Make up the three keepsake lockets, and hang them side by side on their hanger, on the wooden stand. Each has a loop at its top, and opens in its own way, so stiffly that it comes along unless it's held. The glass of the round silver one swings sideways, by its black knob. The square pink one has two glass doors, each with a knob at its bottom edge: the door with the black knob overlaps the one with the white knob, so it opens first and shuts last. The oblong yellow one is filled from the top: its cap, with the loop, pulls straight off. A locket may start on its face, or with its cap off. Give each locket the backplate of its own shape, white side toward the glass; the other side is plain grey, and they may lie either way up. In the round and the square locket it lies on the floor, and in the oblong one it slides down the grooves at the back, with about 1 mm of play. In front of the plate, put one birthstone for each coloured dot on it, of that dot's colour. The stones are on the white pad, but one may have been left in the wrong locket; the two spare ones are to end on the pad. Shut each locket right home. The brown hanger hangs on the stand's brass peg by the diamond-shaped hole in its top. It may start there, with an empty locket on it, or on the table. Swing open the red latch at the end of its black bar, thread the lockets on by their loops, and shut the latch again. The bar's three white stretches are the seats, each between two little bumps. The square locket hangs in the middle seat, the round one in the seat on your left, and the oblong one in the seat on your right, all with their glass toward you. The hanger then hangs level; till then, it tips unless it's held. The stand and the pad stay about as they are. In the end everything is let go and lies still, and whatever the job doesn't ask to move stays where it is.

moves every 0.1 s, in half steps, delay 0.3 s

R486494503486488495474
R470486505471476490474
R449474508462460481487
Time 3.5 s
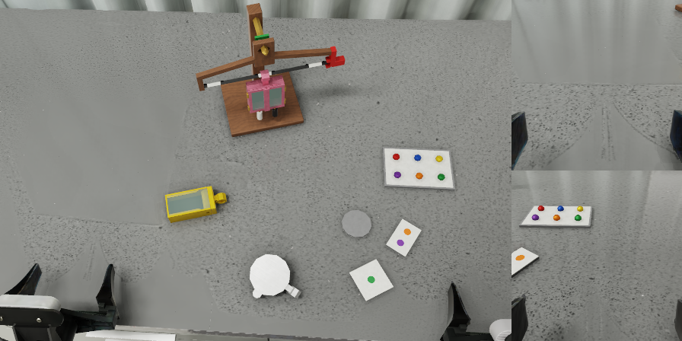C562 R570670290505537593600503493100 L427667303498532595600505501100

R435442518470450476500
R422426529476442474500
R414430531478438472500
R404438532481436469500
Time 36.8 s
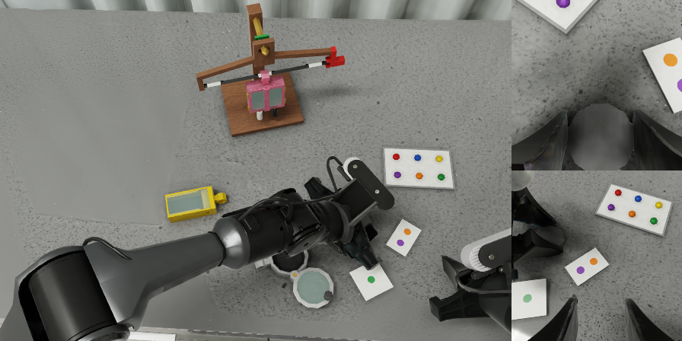C562 R555653295480572566596502528031 L534677319548580535557502418044

L492452497489494493500
R492490501512500505528 L479434490472482480500
R482480502523500512528 L471414486459472463500
R462468501534498525515 L462398483452464452500
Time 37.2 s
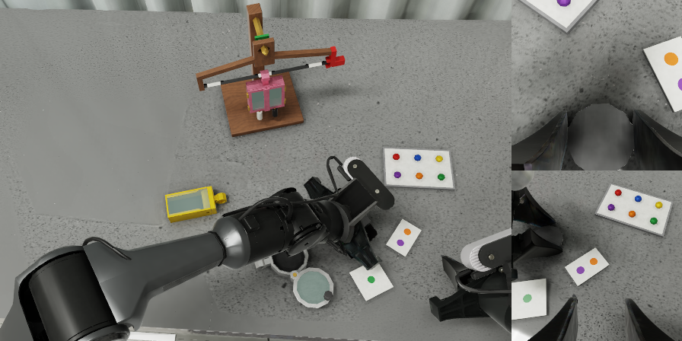C562 R555653295480572566596502528031 L533677319547581534558501418044

R444458501539494537500 L454394478449460448500
R426450502536488547500 L445396471447460448500
R416446503532484551500 L439398467447460448500
R406446502523480554500 L433400466445460448500
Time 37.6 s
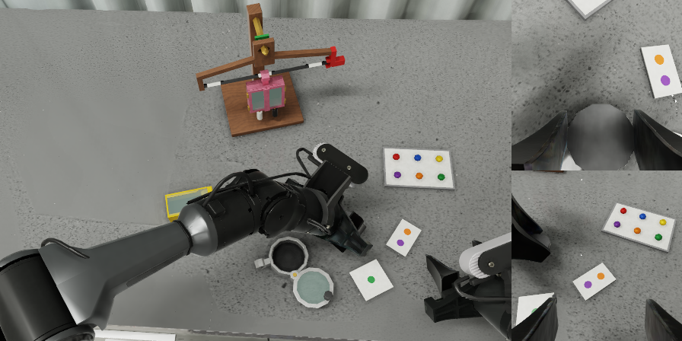C562 R551650296474563574595504530058 L527667317553582523568475432044

R400446502517478557500 L431402464445460448500
R396448503507478558500 L429408462444462451500
R394452505501478556500 L430412460441462449500
R394454505495480555500 L432420460437462449500
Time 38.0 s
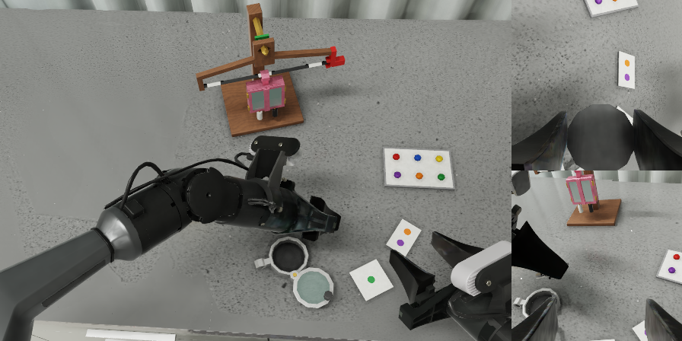C562 R538643297455543578589520540058 L517654314566574515572445457044

R400456506494484553500 L434426459437462447500
R430460506497486540500 L461446469455476462500
R428458502498482542500 L467452471452476460500
R416458499494478547500 L465454469448474456500
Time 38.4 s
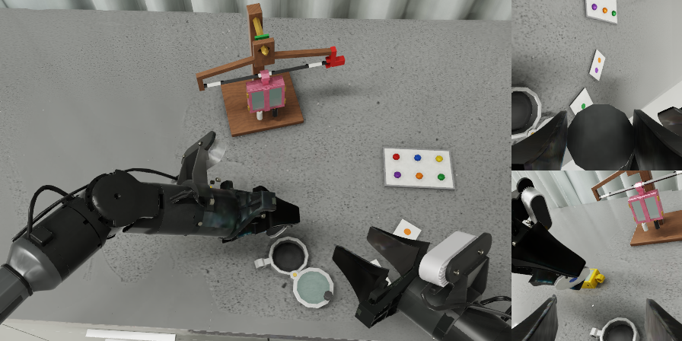C562 R519637296434527570573545551058 L503641310578561514562422491044

R407458496488474553500 L461458467437468449500
R409456494487474555500 L465462469435468445500
R425462490484476554500 L478470478444474451500
R439464489484476552500 L489476485454480456500
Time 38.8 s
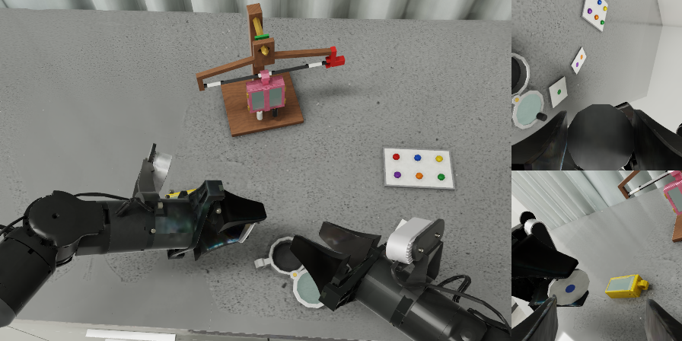C562 R504635299424517563555568549058 L491634307586548518543413524044

R461468489488480543500 L501478490469490466500
R475468488491482537500 L509480493480498474500
R489466489500490524500 L512480495486502481500
R499464490505494516500 L514480497489504483500
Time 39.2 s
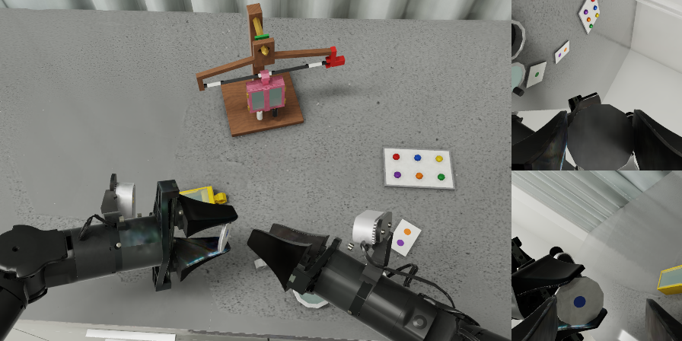C562 R491634299415505553531586541058 L484632305590537525520416551044

R505464492509498511500 L514480495489504483500
R505464492511498509500 L514480495489504483500
R505464492511498509500 L512484497489504485500
R505466492511498509500 L508490499491502491500
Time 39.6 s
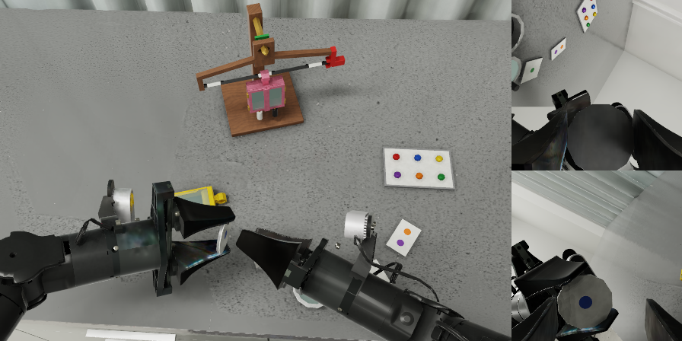C562 R488634299413500549521591537058 L484632305590535525517417553044

R505468494509498507500 L506496501494502495500
R505474494508500505500 L502498502
R504484496504500504500
R502492498
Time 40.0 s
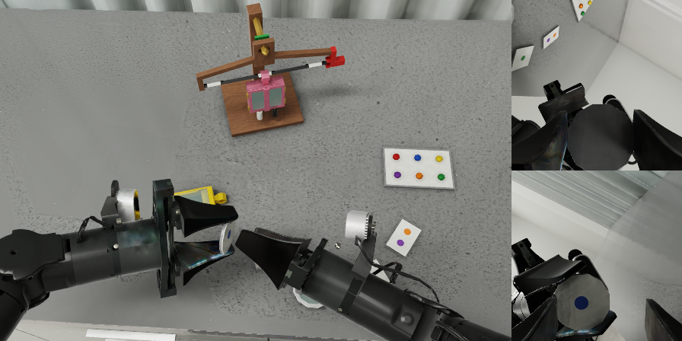C562 R488632298413498549519590538058 L485630304593530523513418556044

hold
hold
hold
hold
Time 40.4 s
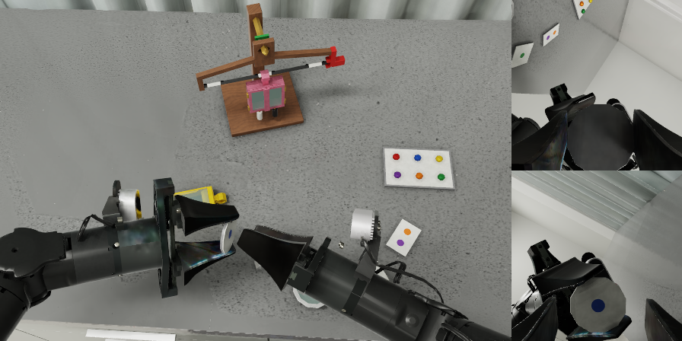C562 R489630297412495548517590541058 L485630304593530522512419558044

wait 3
R488500505
R477498508500500500500
R469500511
R467508511500500498500
R469510511
R471510511
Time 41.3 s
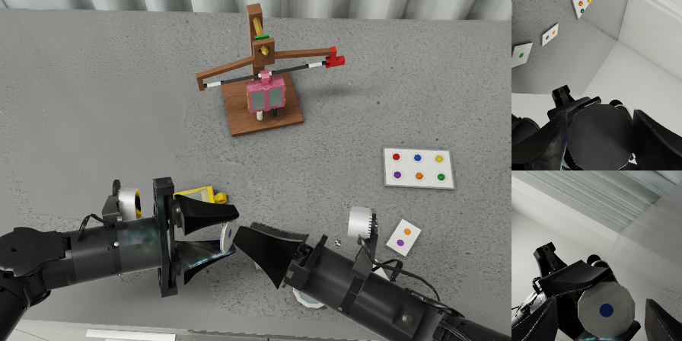C562 R487628298412493548516589542058 L485630304593530522512419557044

R481508508
R490508505
R496506502
R496504500
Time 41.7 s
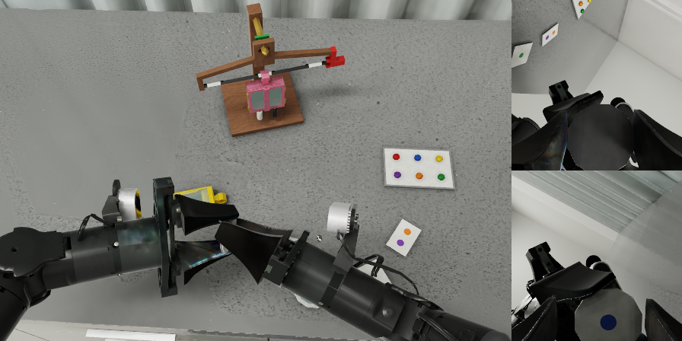C562 R483628299412494548516589542058 L485630304593530522512419557044

R496504500
R496504500
R498504500
hold
hold
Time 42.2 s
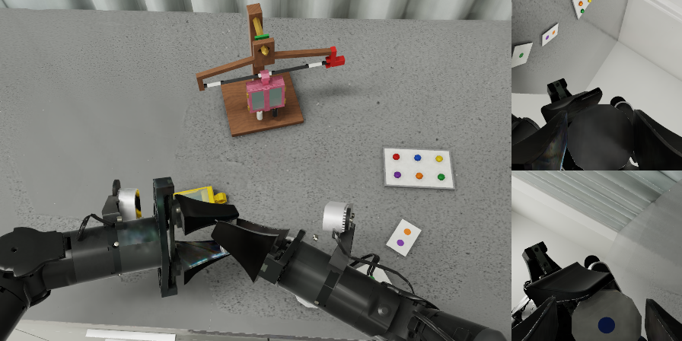C562 R482629300412494548517589542058 L485630304593530522512419557044

R500502500500498500481
R500502500500498500481
R500502500498500500490
R498498496
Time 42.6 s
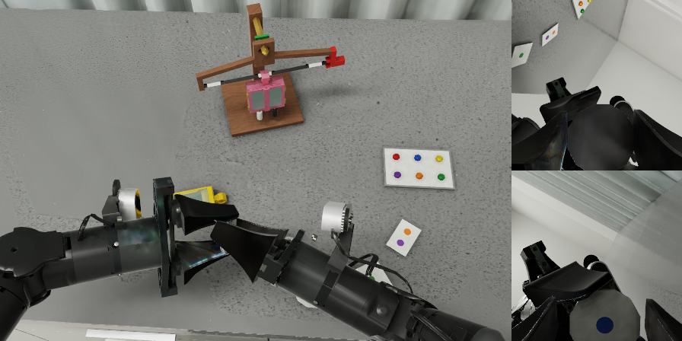C562 R481629300412494548517589542054 L485630304593530522512419557044

hold
hold
R500498498500498502506
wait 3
L500500500502500500514
L500500500502500500514
L500500500500500500509
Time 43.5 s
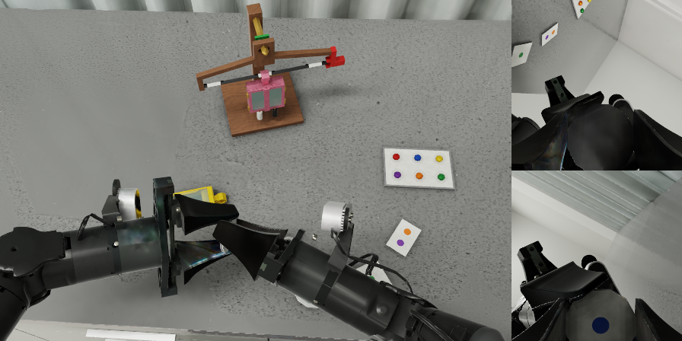C562 R481629300413494548517589541044 L485629304593530522512419557044

R500504502
R500506502
R500506502
R500504502
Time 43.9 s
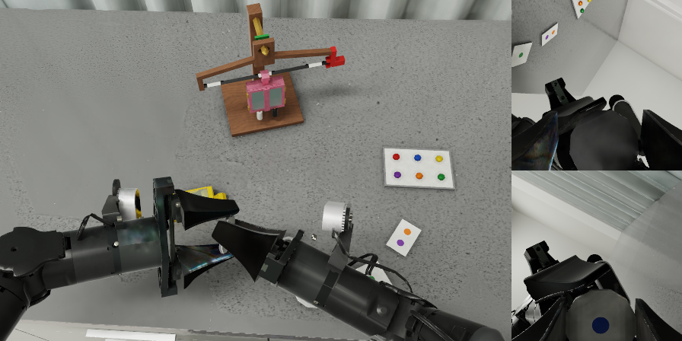C562 R481628299412492547514590542044 L485629304593530522512419557057

R500504502
L482502506
L467502511
R506510503496504478500 L466502505504494500500
R513516507494508458500 L476502496504492500500
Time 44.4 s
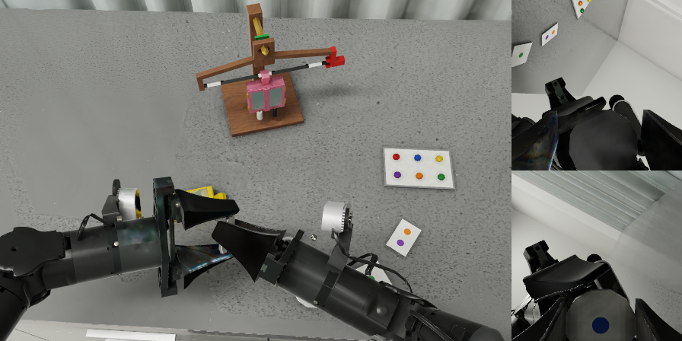C562 R481628299412493547515590542044 L485629305593530522512419557057

R523530512495512438500 L479500492506486498500
R533542515494512428500 L479496494508482497500
R542560517492512424500 L480496498506480498500
R548572516487510423500 L482496502504482496500
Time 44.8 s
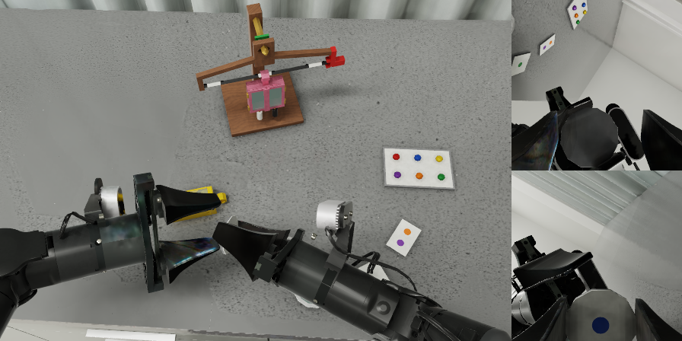C562 R482632300413506549528587539044 L480629306592529526509418557057

R550578518483508421500 L488498503502488496500
R552580518479506421500 L494498502500492498500
R550584516475504422500 L496498502
R549590514469506422500 L496498502
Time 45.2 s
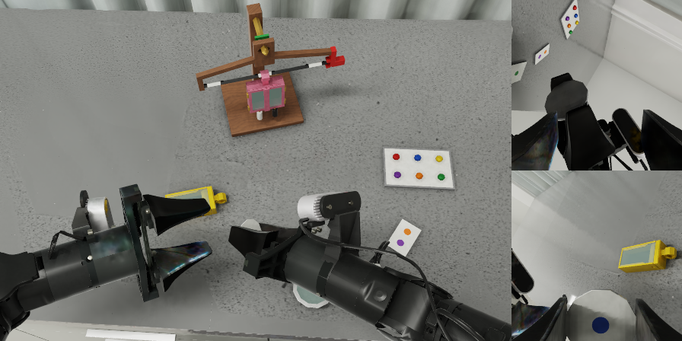C562 R488642303426543552564570533044 L477629305590527535504416554057

R549588512467504420500
R549582510467502420500
R547570506468500426500
R546562500470500432500
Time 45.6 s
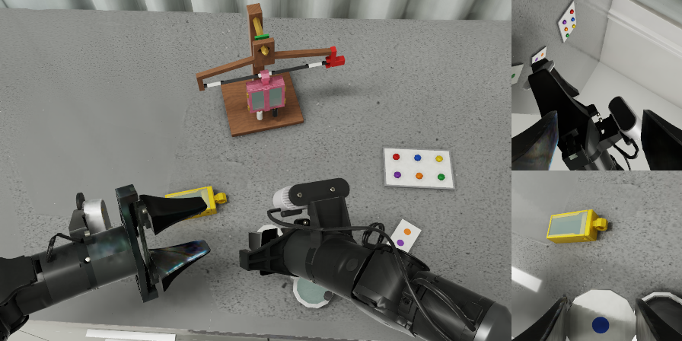C562 R494655305451575545587542525044 L476629306589526537503416554057

R542554496478500448500
R538552493483500459500
R533534491490502473500
R531518491492502481500
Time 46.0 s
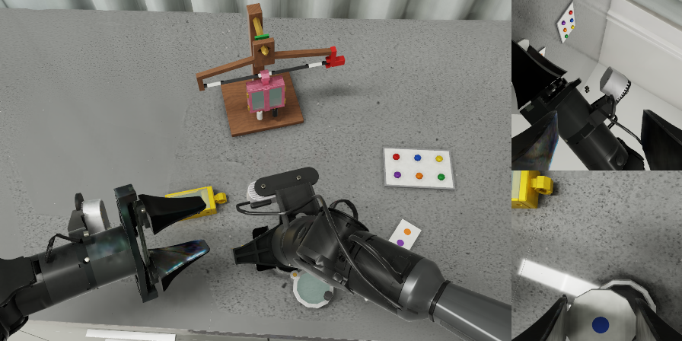C562 R498665307480593531597514522044 L476628306589526538502416554057

R531504491495502484500
R529500491497504486500
R529502489495504486500
R531502489495504486500
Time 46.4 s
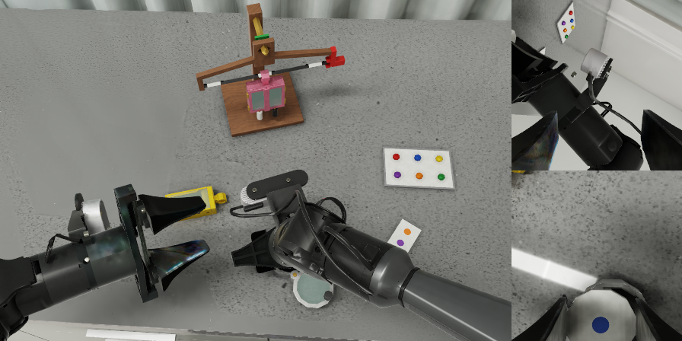C562 R498671307488596527597506523044 L476628306589526538502416554057

R527502492497504488500
R519500492497504492500
R512498495
R508498497
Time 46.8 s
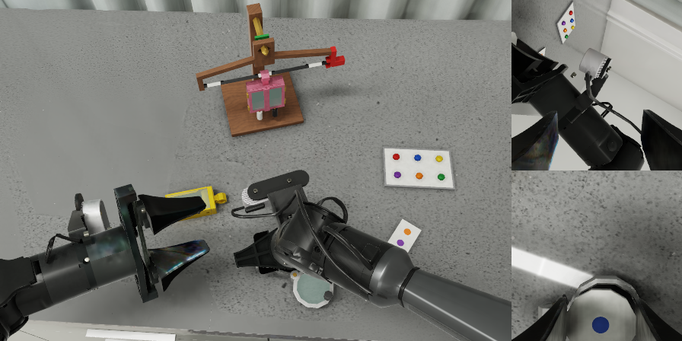C562 R500671307491596526597503523044 L476628306589526538502416554057

R504498498
hold
hold
hold
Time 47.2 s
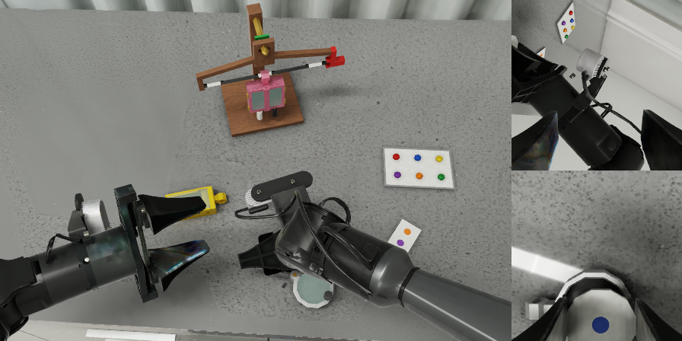C562 R502671306494597525598501521044 L476628306589526538502416554057

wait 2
R498506500500498502500
R496510500
R492514503502496504500
R486514505504496506500
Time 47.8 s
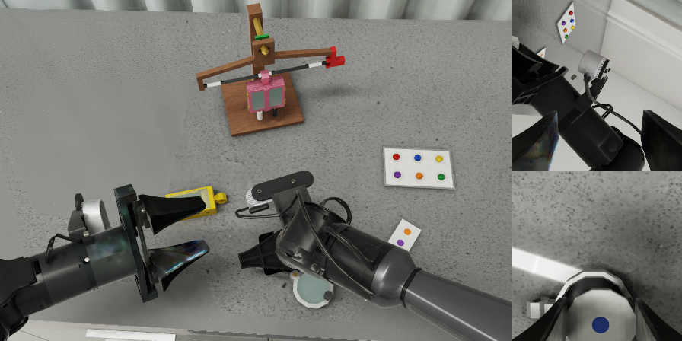C562 R502671306494597525598501521044 L476629306589526538502416554057

R486510505504498506500
R488506505
R490504505
R492502505
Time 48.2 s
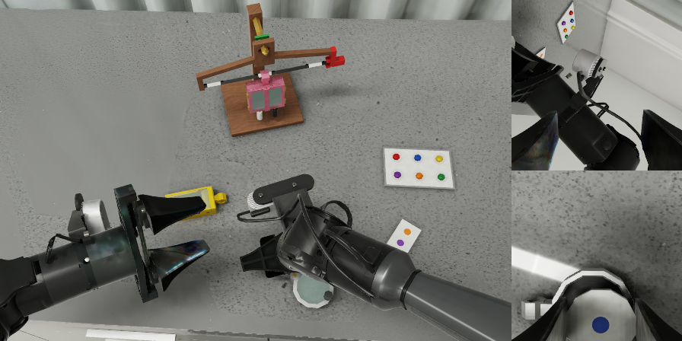C562 R502672306493597525598501522044 L476629306589526538502416554057

R492504505
R494504502
R496504502
R498504500
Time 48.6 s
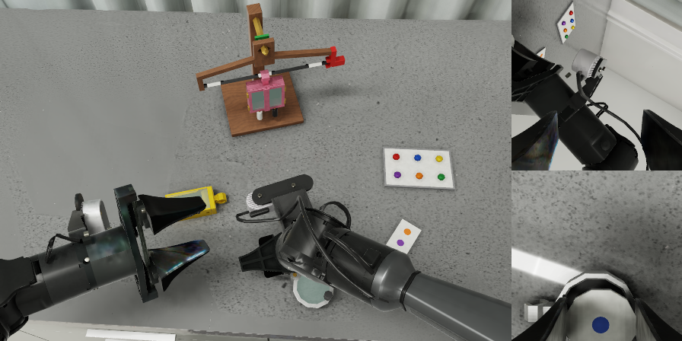C562 R502673306492596526597502522044 L476629306589526538502416554057

hold
hold
hold
hold
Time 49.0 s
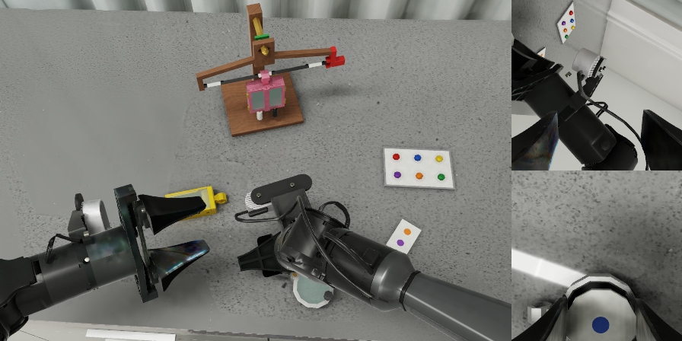C562 R501673306491596527597503523044 L476629306589526538502416554057

hold
R500500500500500500514
R500500500500500500508
hold
hold
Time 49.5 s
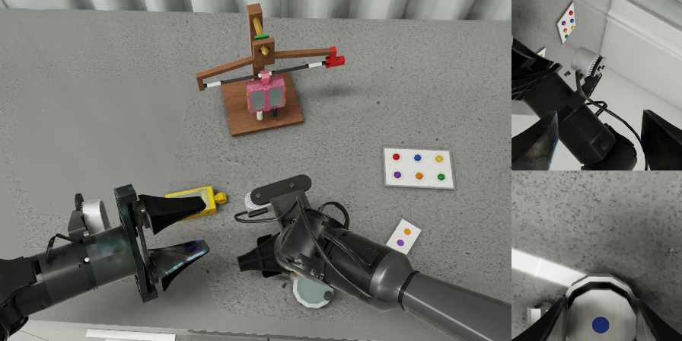C562 R501673306491596526597502523047 L476629306589526538502416554057

hold
hold
hold
hold
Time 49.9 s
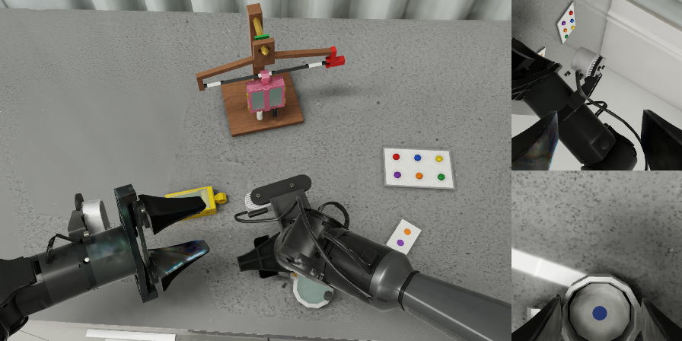C562 R501673306491596526597502523053 L476629306589526538502416554057

hold
R502478502
R504458502
R519448510500508500471
R536444519500514500471
R572450542502524500484
R598456562502530500500
R617468574502530500500
R623474580502528500500
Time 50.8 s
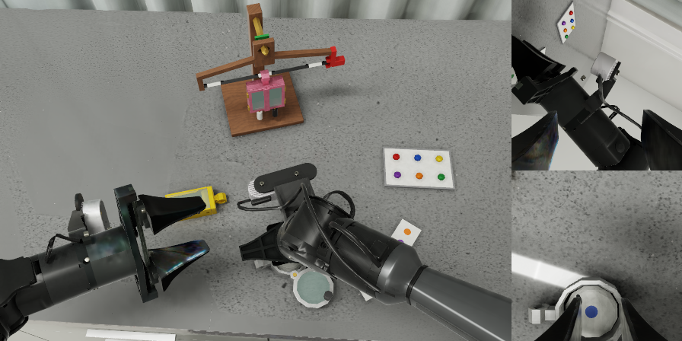C562 R504667309493596528598502518025 L476629306589526538502416554057

R623482580502526500500
R623486582502526502500
R622494584504526502500
R618502586504526502500
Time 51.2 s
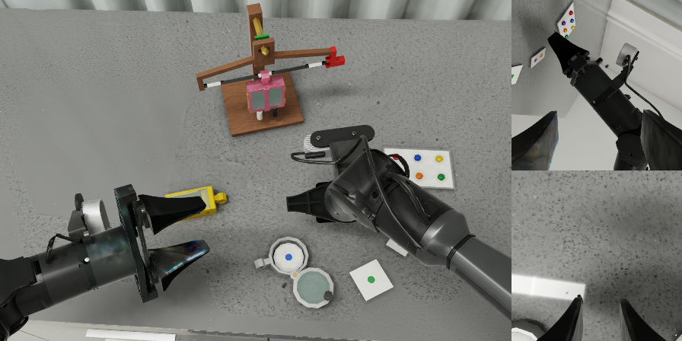C562 R522664322499596530600500501024 L476629306589526538502416554057

R609514583504526502500
R601520580504528504500
R578522564506526503500
R557520551506522503500
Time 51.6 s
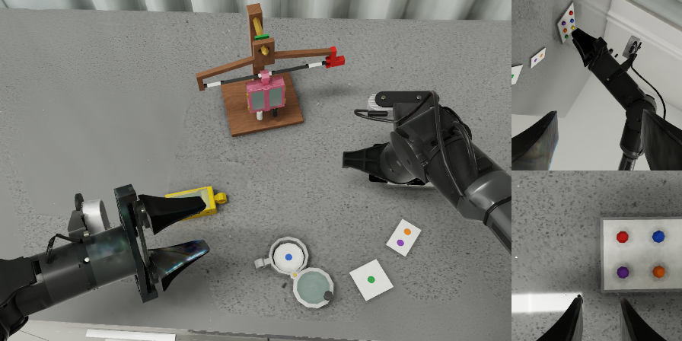C562 R543664336505595530599499485024 L476629306589526538502416554057

R529508532506514503500
R514496519506508503500
R505488512506502501500
R503486510
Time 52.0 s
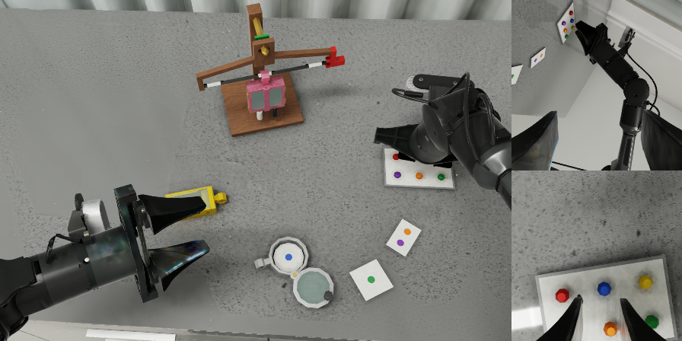C562 R555670345509595529596500472024 L476629306589526538502416554057

R503486508
R503486508
R502488506
R502490504
R500492502
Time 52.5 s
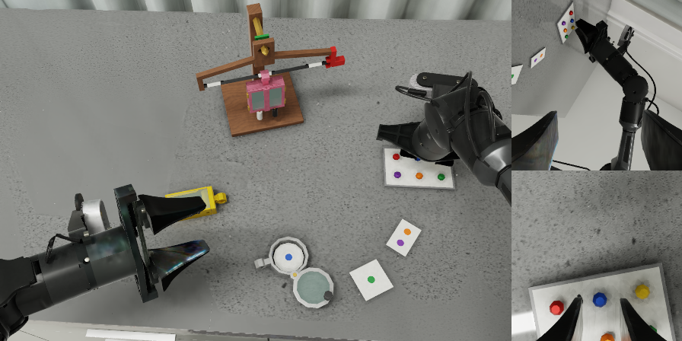C562 R556670346509595530595500470024 L476629306589526538502416554057

R500492500
R500494500
R500496500
hold
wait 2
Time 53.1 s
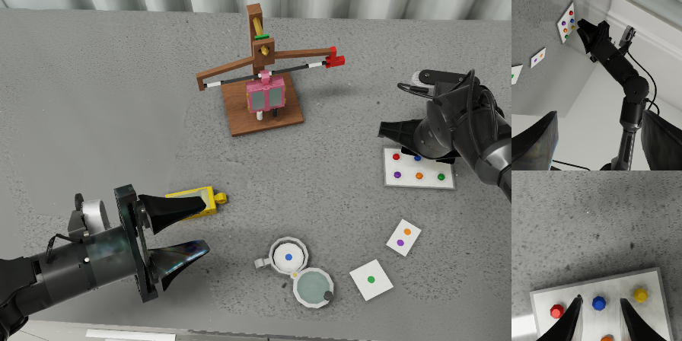C562 R556669347509595531595501470024 L476629306589526538502416554057

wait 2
R498512502
R498524502
R498536502
R500546502
R502546500
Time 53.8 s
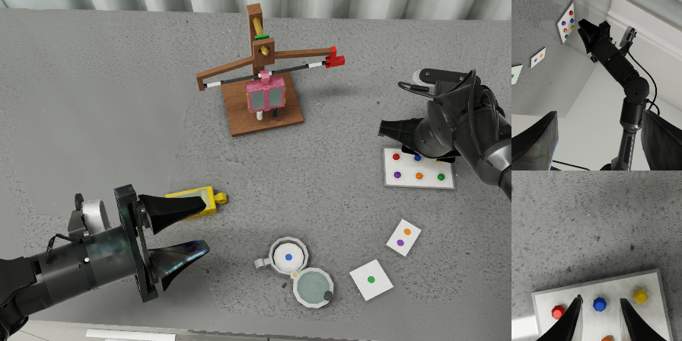C562 R556669348509594532595502470024 L476629306589526538502416554057

R502544498
R502538498
R502536498
R502530496
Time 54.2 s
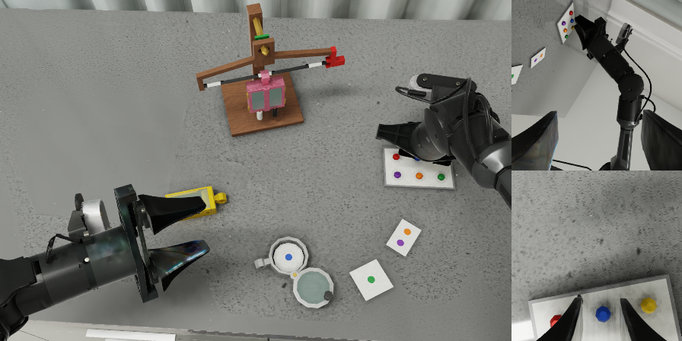C562 R556673348508594534595502470024 L476629306589526538502416554057

R502524496
R501520494
R501518494
R501518494
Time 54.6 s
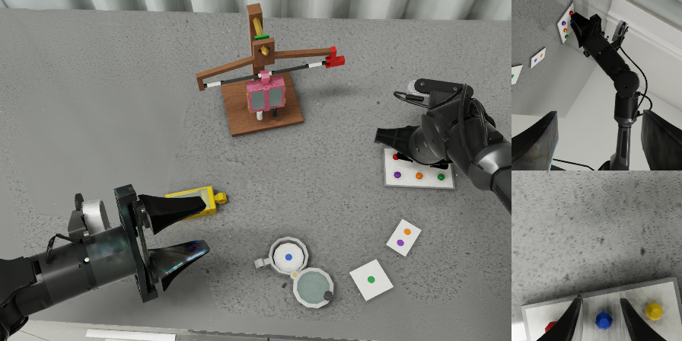C562 R556676349508594534595502470024 L476629306589526538502416554057

R502518496
R500514496
R500510498
R500506498
R500506498
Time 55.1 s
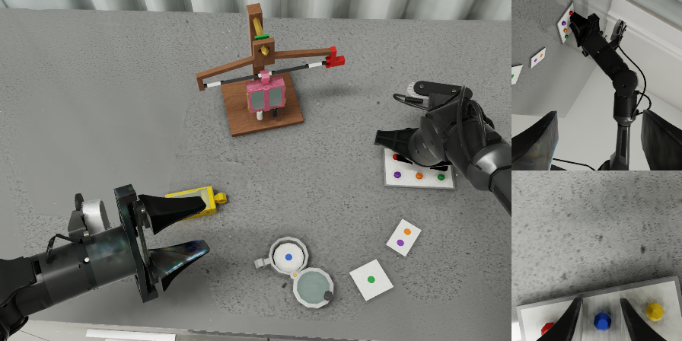C562 R556677348509594533595502470024 L476629306589526538502416554057

R500506498
R500506498
R500506498
R500506498
R500506498
R500504498
R500504498
R500504498498500500477
R500502498498502500477
R498502496498502502491
R498502496498502502491
R498502496498500502491
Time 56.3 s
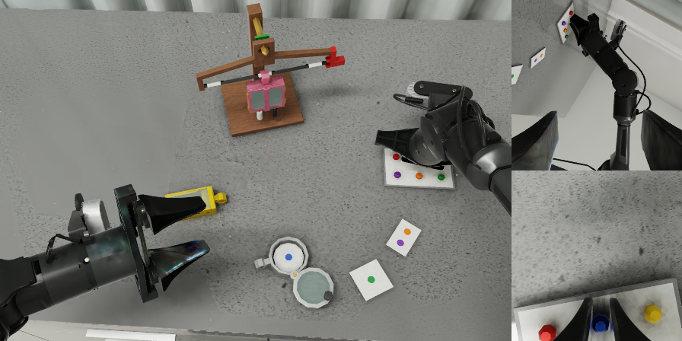C562 R557677348509594533595501470010 L476629306589526538502416554057

R498502496
R498502496
R498502496
hold
R498502498
hold
R498502496
R494480495498498500491
R491460491498496500491
R476450478498486500491
R460440473504474500491
R428432456508464499491
R404434436508458499491
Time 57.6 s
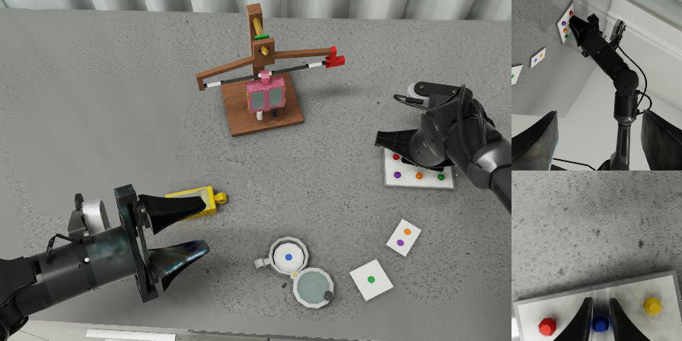C562 R556677347509595529595501470010 L476629306589526538502416554057

R389446421508456499491
R384454415506458501491
R384462415506460501491
R384468415506462501491
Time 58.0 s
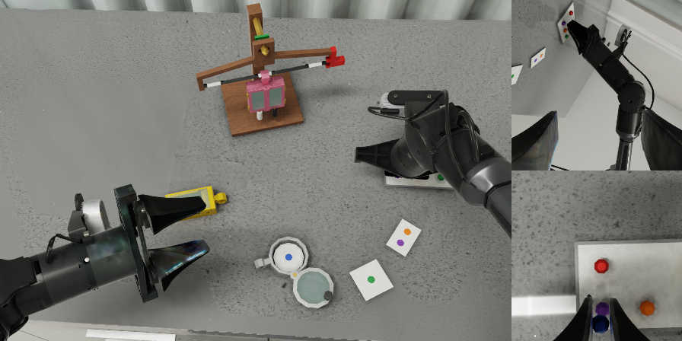C562 R544671338503595530599501489010 L476629306589526538502416554057

R382476416506462503491
R385482417506462503491
R393490425508462501491
R400496430508460501491
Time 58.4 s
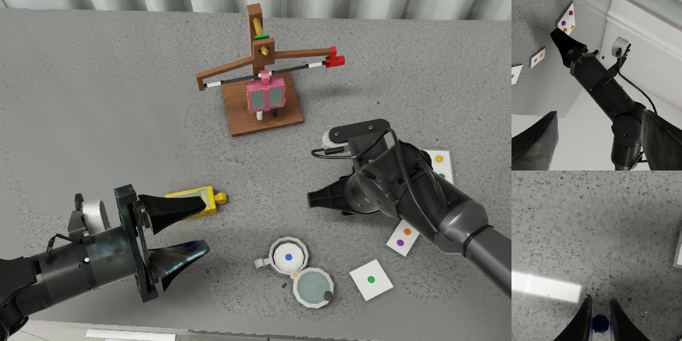C562 R524668323495595529599501513010 L476629306589526538502416554057

R419500449510462503491
R437506467510466503491
R463502489508478503491
R482496502508486503491
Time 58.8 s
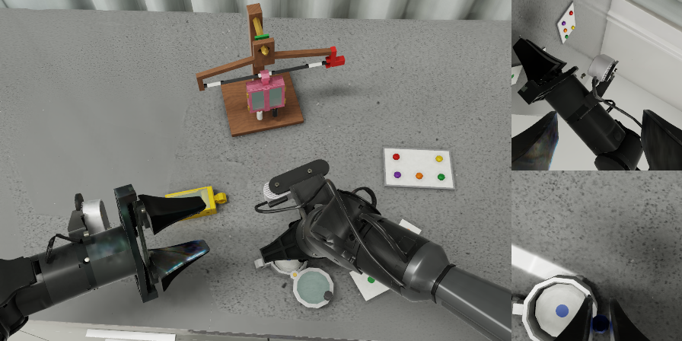C562 R507669308489596527594502534010 L476629306589526538502416554057

R491488509508494503491
R493486509506496503491
R493484509506496503491
R493484511506496503491
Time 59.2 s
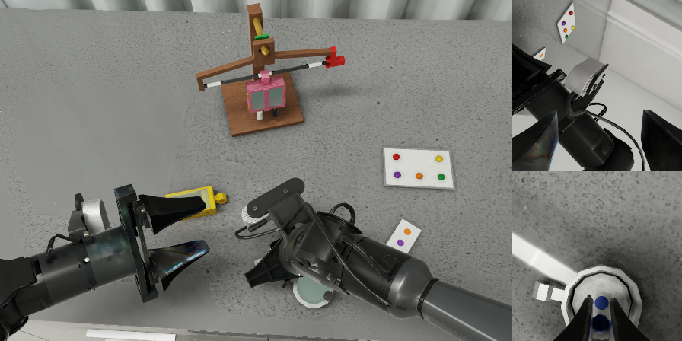C562 R502672304485595527590501544010 L476629306589526538502416554057

R493484509506496503491
R495486508506498503491
R497488506
R496490504
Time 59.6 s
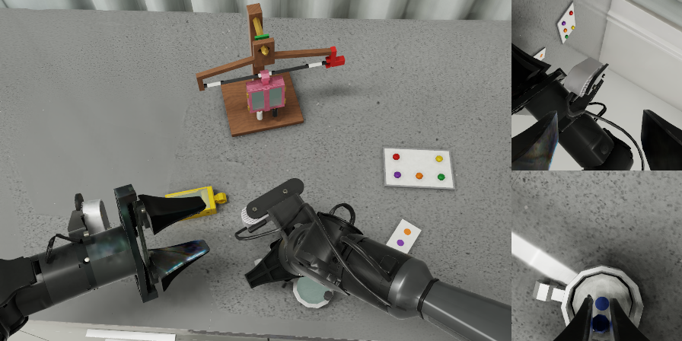C562 R502672304485595527589501545010 L476629306589526538502416554057

R498492502
R500494500
hold
hold
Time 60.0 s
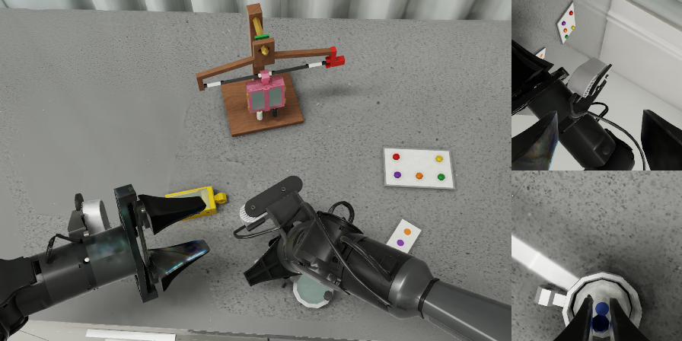C562 R501671306484594529589501546010 L476629306589526538502416554057

hold
hold
R500514500
R500526502
